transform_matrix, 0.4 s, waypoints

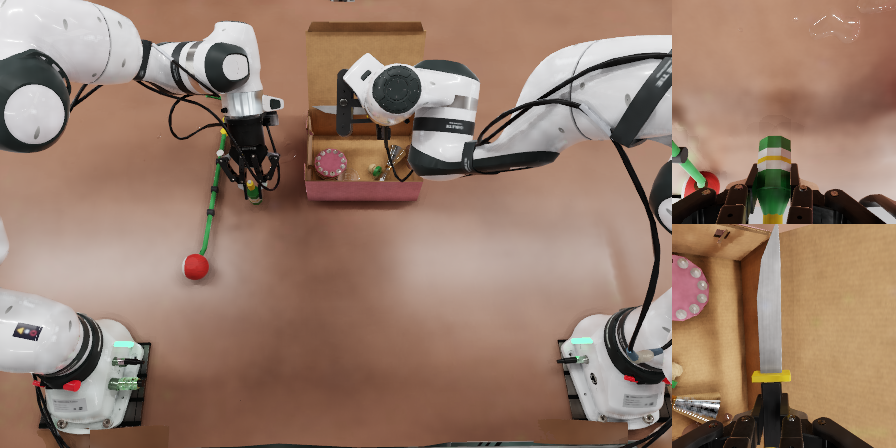R 494 -71 152, 52 0 -86, 86 -2 52, 17. L 342 215 57, -71 -4 -70, 2 -100 3, 29. Camera -121 20 1020, 37 1 -93, -1 -100 -1
right matrix: 0.017 0.857 0.516 0.494 1.000 -0.019 -0.002 -0.071 0.008 0.515 -0.857 0.152; gripper: 0.017
left matrix: 0.699 0.021 -0.715 0.342 -0.009 -0.999 -0.039 0.215 -0.715 0.034 -0.699 0.057; gripper: 0.029

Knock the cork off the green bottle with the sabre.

right matrix: 0.030 0.839 0.543 0.494 1.000 -0.025 -0.017 -0.074 0.000 0.543 -0.840 0.125; gripper: 0.000
left matrix: 0.698 0.016 -0.716 0.342 -0.013 -0.999 -0.035 0.215 -0.716 0.034 -0.697 0.049; gripper: 0.000
